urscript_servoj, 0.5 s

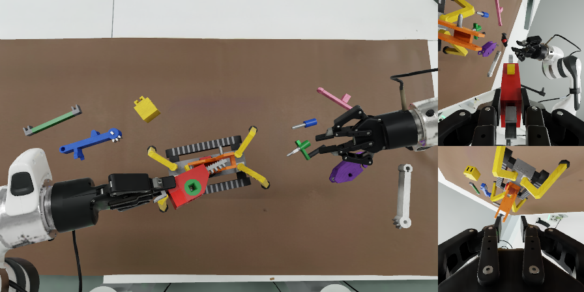R joints -11 7 4 -114 57 92 27, 526 -242 235, -14 86 -49, -83 -38 -41, 31. L joints -2 -27 -17 -139 -86 116 1, 439 90 348, 17 -92 -35, 34 -28 90, 25. Camera 462 0 748, 11 0 -99, 0 -100 0
servoj([-0.1892, 0.1275, 0.0619, -1.9845, 0.9891, 1.6137, 0.4786]) # right
rq_move(165) # right
servoj([-0.0362, -0.4719, -0.2901, -2.4344, -1.5013, 2.0200, 0.0213]) # left
rq_move(182) # left

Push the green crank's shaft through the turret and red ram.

servoj([-0.2093, 0.3160, 0.0245, -1.7853, 0.8390, 1.5506, 0.5549]) # right
servoj([-0.0137, -0.4063, -0.2702, -2.3773, -1.4016, 1.9771, 0.2519]) # left
rq_move(255) # left
